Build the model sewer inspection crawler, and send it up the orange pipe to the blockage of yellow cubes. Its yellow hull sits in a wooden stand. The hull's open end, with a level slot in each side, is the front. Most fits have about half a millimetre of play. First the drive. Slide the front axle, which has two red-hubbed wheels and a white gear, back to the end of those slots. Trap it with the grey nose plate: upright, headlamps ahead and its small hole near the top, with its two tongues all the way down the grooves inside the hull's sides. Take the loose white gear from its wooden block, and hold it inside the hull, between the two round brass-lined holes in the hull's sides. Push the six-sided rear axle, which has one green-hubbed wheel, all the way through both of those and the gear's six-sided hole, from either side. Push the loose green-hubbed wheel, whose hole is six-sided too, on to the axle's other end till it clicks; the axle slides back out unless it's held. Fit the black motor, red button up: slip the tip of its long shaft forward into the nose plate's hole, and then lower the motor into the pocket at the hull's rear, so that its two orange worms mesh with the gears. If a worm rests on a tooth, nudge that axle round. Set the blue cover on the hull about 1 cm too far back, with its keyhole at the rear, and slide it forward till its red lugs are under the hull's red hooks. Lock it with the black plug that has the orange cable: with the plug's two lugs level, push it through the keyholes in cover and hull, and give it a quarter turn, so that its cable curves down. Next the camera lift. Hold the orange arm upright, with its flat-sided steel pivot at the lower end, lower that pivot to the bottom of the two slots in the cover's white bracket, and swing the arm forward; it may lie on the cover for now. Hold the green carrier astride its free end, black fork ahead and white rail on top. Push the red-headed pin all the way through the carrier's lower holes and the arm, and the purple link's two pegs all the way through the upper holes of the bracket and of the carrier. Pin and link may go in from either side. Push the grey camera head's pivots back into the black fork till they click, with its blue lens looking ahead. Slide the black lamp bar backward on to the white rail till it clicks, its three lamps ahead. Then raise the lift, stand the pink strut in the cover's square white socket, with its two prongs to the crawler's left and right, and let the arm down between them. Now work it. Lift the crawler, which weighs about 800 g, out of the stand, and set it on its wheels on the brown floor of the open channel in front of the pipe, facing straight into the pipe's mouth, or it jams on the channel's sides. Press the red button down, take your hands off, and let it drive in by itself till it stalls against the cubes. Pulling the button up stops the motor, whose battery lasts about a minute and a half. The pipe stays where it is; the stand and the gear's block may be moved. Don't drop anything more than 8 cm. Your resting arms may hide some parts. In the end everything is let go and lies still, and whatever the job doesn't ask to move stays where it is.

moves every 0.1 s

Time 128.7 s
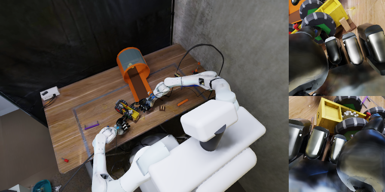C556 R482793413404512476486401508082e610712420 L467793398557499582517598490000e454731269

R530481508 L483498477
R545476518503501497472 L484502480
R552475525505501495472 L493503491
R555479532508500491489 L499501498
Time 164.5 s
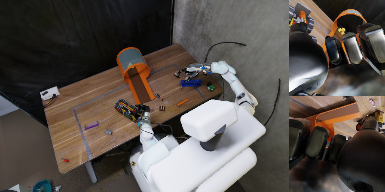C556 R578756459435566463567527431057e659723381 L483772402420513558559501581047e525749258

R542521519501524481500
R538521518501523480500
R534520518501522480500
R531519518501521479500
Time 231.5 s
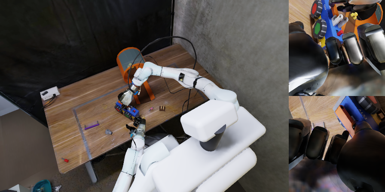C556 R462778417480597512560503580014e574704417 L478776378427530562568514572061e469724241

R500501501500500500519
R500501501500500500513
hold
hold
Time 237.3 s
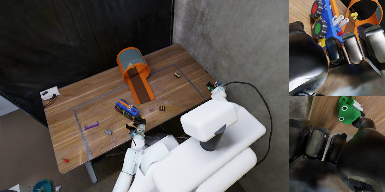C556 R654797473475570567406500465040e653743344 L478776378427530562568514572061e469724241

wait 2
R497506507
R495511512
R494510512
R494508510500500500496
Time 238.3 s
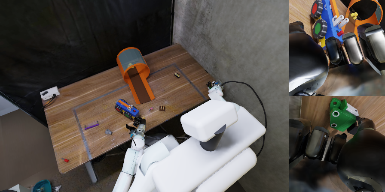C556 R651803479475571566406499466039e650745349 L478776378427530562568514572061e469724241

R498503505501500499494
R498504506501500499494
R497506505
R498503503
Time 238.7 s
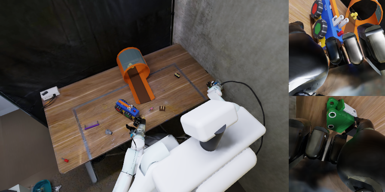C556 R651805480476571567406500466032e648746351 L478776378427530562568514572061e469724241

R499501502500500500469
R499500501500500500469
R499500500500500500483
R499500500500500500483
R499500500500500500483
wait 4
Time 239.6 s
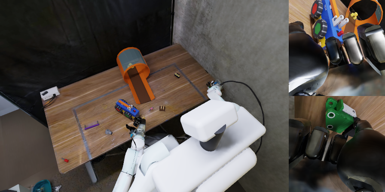C556 R651805481476571567406500466020e648746351 L478776378427530562568514572061e470723239

L500493492505498492475
L499485485510496485475
L491482480513493480490
L485482479515491478500
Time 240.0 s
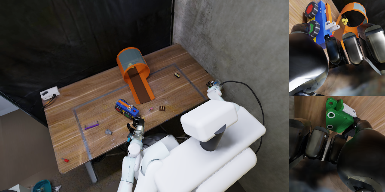C556 R651805481476571567406500466020e648746351 L479770375432535564566491575036e477718231

L476479481518490478500
L473479483518490478500
L468478484519489479500
L466476485520489480500
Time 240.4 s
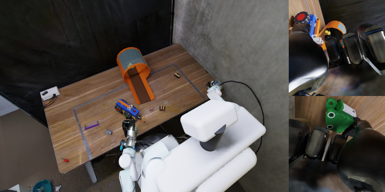C556 R651805481476571567406500466020e648746351 L468757369436539566543447573036e493715222

L463478483521488481500e524506497
L461478483521488482500
L460480481522488482500
L458479481522487483500
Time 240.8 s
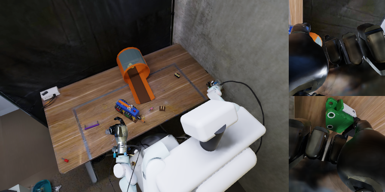C556 R651805481476571567406500466020e648746351 L452747362435536567513418556036e502719222

L455483479522486484500
L454484478522486484500
L452488475522485484500
L452490474522485484500
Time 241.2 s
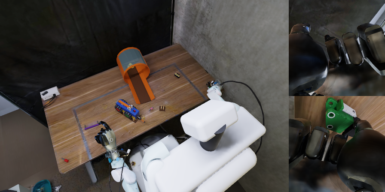C556 R651805481476571567406500466020e648746351 L433741352430532564482406527036e510727227

L452495472522484484500
L452497471521484485500
L452503470521483484500
L452506469521483485500
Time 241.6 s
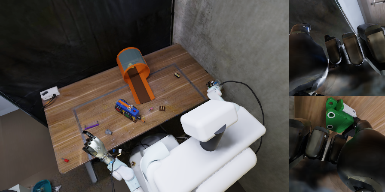C556 R651805481476571567406500466020e648746351 L414742340424532557456410491036e517737237

L454512468520482484500
L455516468519481484500
L458522469518481483500
L460526470518481482500
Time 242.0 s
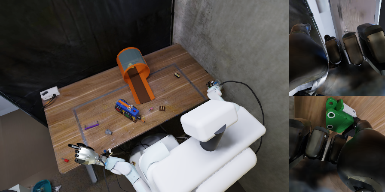C556 R651805481476571567406500466020e648746351 L398749329419537546444427461036e522745248

L464532473518481482500
L466535475517481481500
L470541479516482480500
L474542482515482480500
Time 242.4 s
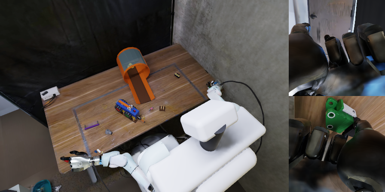C556 R651805481476571567406500466020e648746351 L385765318421550535441456432036e522753266

L479547487514482478500
L481548491514482477500e472512545
L484547499513485479500e467508541
L485542505510487482500
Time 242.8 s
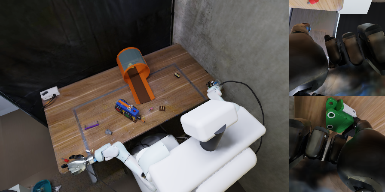C556 R651805481476571567406500466020e648746351 L377788314435570528452491412036e513757285

L485537510507491487500
L483531512505495492500
L489518507502498496500
L495505501
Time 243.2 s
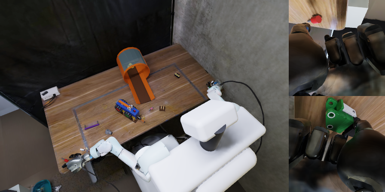C556 R651805481476571567406500466020e648746351 L373798318441575528458501409036e505758295

L498499499
hold
hold
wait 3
L498503500
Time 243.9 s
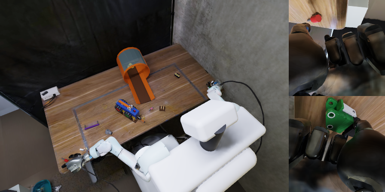C556 R651805481476571567406500466020e648746351 L372798317441575528458501409036e505758295

L497505501
L497504501
L496504502501499500500
L495505502
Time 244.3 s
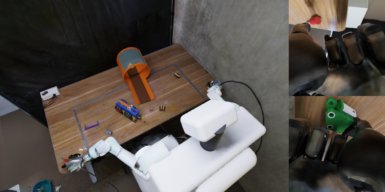C556 R651805481476571567406500466020e648746351 L371800317441576528458501409036e504758296

L496505503
L497505502
L496505502
L496504502
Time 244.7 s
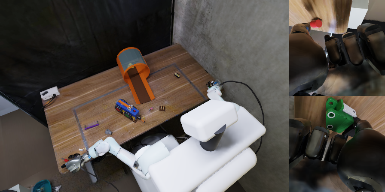C556 R651805481476571567406500466020e648746351 L370802318441576528459501409036e502758297

L496504502
L496505502
L496504502
L496504502500499501494
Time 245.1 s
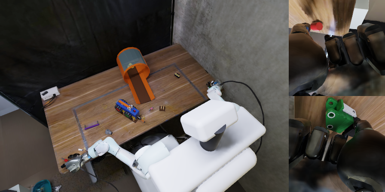C556 R651805481476571567406500466020e648746351 L368804318441576528459501409036e501757298

L495504502500499501494
L497506503
L497505503500500500495e494500498
L495505503500500500494e493500497
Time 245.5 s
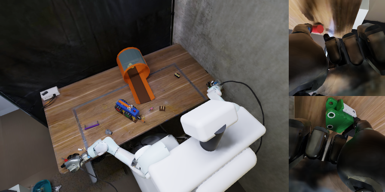C556 R651805481476571567406500466020e648746351 L367806319440575527460501408027e499757299

L496503502
L499503503
L500502503
L500502502
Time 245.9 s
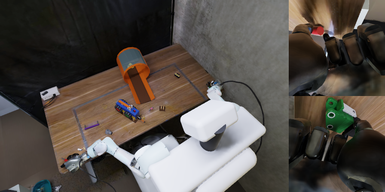C556 R651805481476571567406500466020e648746351 L366807319440575527460500409026e498757299

L500502502
hold
hold
hold
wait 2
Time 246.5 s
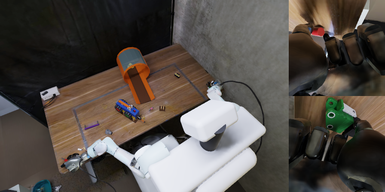C556 R651805481476571567406500466020e648746351 L366808320440575527459500409026e498757299

L500500500500500500475
L500500500500500500475
L500500500500500500489
L500500500500500500489
L500500500500500500489
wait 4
R496482499499498501490 L503483503501502500490
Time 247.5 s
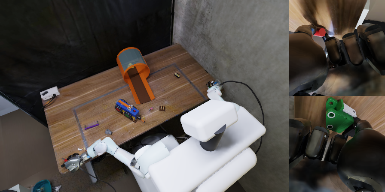C556 R651805481476571567406500466020e648746351 L366808320440575527459500409014e498757299

R491463497499497502490 L505465506501504500490
R469461495497488504490 L518463523501513502490
R448474490493481507490 L532473539502522503490
R438485484490478508490 L545488547501527502490
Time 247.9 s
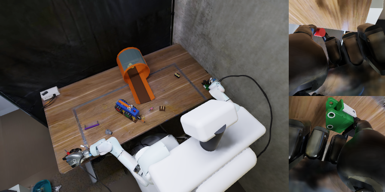C556 R634794476457573554415487450020e657739354 L374795331446573542441503419014e504758287

R439486485490478508490 L546490546501528502490
R438486486489478507490 L546491547501529501490
R437486487489479506490 L546491546501529501490
R436486488489480506490 L546491546501528502490
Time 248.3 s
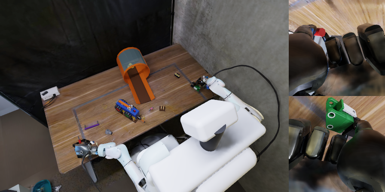C556 R608790469436573525435467431020e662730363 L391790350465570562415503448014e508755268

R434487488488481506490 L546492546502528502490
R435487489488483505490 L546492547502528501490
R435486490489484504490 L545492546501528501490
R434486491489486504490 L544491547501528502490
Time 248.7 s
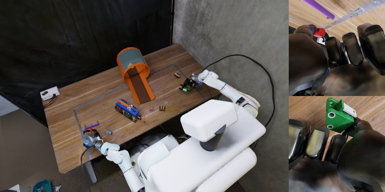C556 R585787462428570499454451426020e660724377 L406787367487568572402502480014e505750256

R433486491488487504490e474481555 L543491547502528502490
R432485492488489504490e467483554 L543492546502528501490
R434483495489491504490 L542492546502528501490
R431483494488493504490 L540491546502527502490
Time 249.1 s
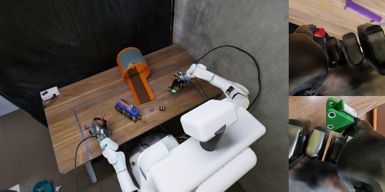C556 R556784455427562472469433433020e646719399 L426782388519565574403500524014e492747254

R428483491487494505490 L538491545502525502490
R427482491487496505490 L533492540501521502490
R430483493488498504490 L529493536501519502490e468496519
R432483494489501504490 L523495530501513501490e477498517
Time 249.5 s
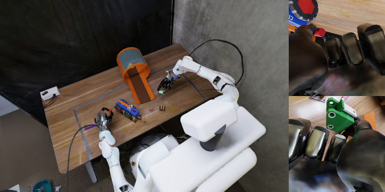C556 R531781449425551458476420445020e630714413 L438779402536564568413498549014e481746259

R430484492489502505490 L518498525500507501490
R430486490488503505490 L513500514500503500490
R429487487487505506490 L506501505
R429488485487507507490 L501502501
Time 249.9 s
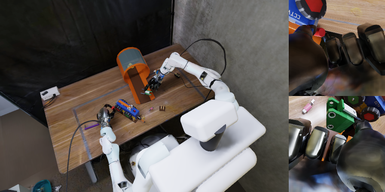C556 R501775443418536455480409464020e607712420 L442778408540564566416497554014e478746263

R430489484487508507490
R429489483487509508490e451502495
R428487482487510509490e455500493 L502502500
R433490485488510509490 L501501500
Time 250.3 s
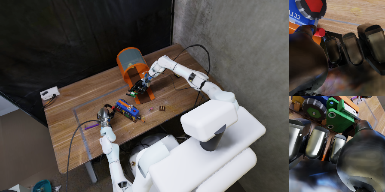C556 R473771437410519461487402482020e589713418 L442778408540564566416497554014e478746263

R435492484488511509490
R442493485490510508490
R449494484491509508490
R463503489493507506490
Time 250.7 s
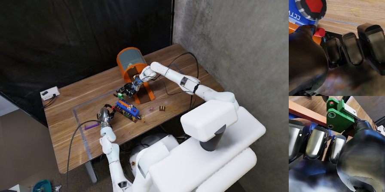C556 R453768433405506471495400494020e577716413 L442778408540564566416497554014e478747263

R474512492495505505490
R488512497498503502490
R497507498e499498501
Re501496503
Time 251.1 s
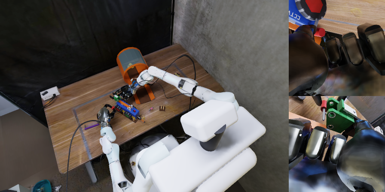C556 R446771430403500475500400499020e574717410 L442778408540564566416497554014e478747263

R502502504
R502500504
R501499503
hold
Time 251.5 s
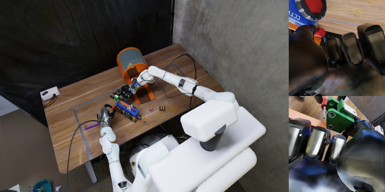C556 R447771431403501475499400498020e574717410 L442778408540564566416497554014e478747263

hold
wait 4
R501503500500499499490
R503505500500498499490
R502504501
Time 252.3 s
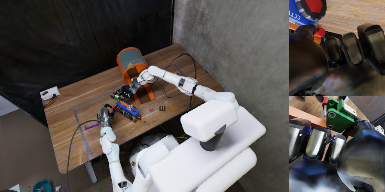C556 R447772431403501474499400499020e574716411 L442778408540564566416497554014e478747263

R500502500
R500503499
R500504498
R500505499
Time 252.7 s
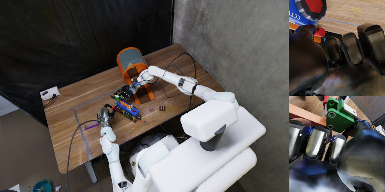C556 R448773431404501474499400498020e573715411 L442778408540564566416497554014e478747263

R500506499
R499507498
R499508498
R500509498
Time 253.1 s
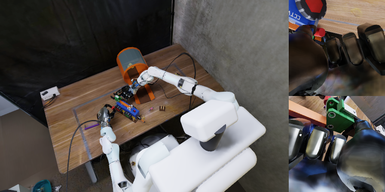C556 R447775431404501474499400498020e572715410 L442778408540564566416497554014e478747263

R500508499
R499506499
R499504499
hold
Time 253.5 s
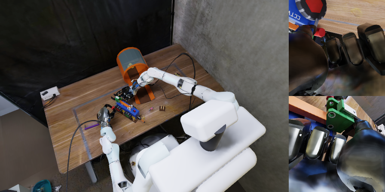C556 R447777431404501474499400499020e572715410 L442778408540564566416497554014e479747263

hold
hold
R500501499 L503500501501499500490
R500501498 L505499502502497501490
L506500503
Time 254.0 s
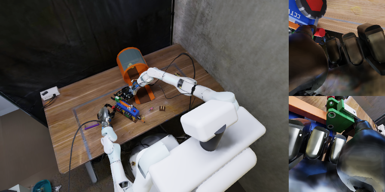C556 R447777431404502473499400498020e572715410 L443778409538563568415495552014e480747263

L507501504
L504501504
L503499504
L502499504
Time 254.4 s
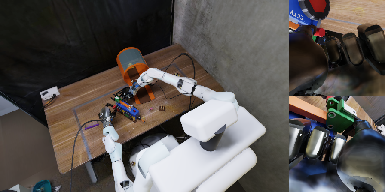C556 R447777431404502473499400498020e572716410 L444778410538563568415495552014e481748264

L502499504
L503500504
L503500504
L503500504
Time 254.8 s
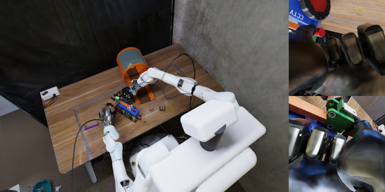C556 R447777431404502473499400498020e572716410 L445778411537563568415495552014e481748265

L504499504
L504500505
L505499506
L505499506
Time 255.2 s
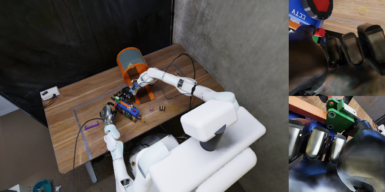C556 R447777431404502473499400498020e572716410 L446778413538563568415495552014e481749266

L505499506
L505499507
L504500505
L503500504
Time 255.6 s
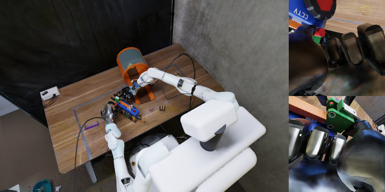C556 R447777431404502474499400498020e572716410 L448778415538563568415495552014e481749268

L503500503
L503499503
L502500503
L502500502
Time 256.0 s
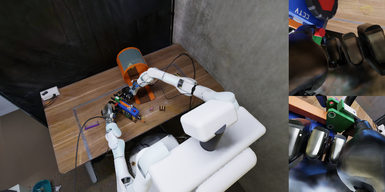C556 R447777431404502474499400498020e572716410 L448778416538563568415495552014e481750268

hold
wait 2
R500500500500500501531
R500500500500500501531
R501501500500500500522
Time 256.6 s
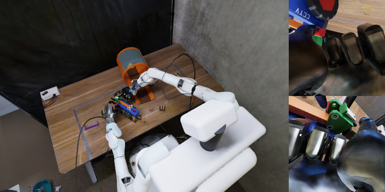C556 R447777431404501474500400499042e572716410 L449778416538563568415495552014e481750268

hold
hold
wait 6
R507500510
R512499518
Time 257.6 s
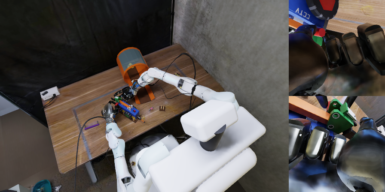C556 R449777432404500473500400499045e572715410 L449778416538563568415495552014e481750268

R515501523
R512500519
R507500511
R505500509
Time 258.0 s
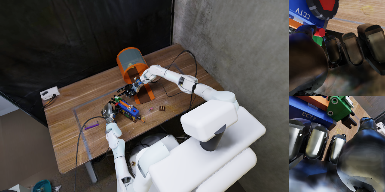C556 R453777438404501473500400499045e573713412 L449778416538563568415495552014e481750268

R505500509
R506500510
R505500509
R505500508
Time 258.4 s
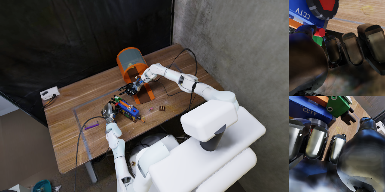C556 R455777441404501473500400499045e572711413 L449778416538563568415495552014e481750268

R505501508
R505500508
R504500506
R502500504
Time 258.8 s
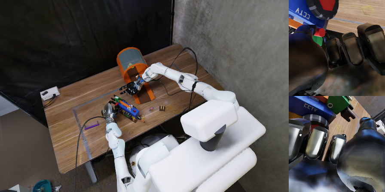C556 R456777443404501473499400499045e572710413 L449778416538563568415495552014e481750268

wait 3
L501500499
hold
L502500500
L502499502
L503500503
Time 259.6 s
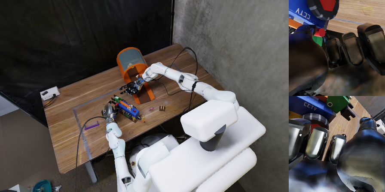C556 R456777443404501474499400499045e572710413 L449778416538563568414495552014e482750268

L503500504
L503500504
L503500504
L502500502
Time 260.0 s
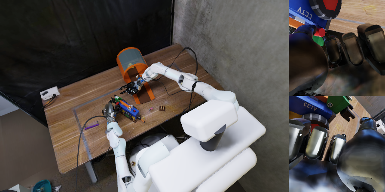C556 R456777443404501474499400499045e572710413 L450778417538563568415495552014e482750269

hold
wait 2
L500501500500500500518
L500500500500500500518
L500500500500500500513
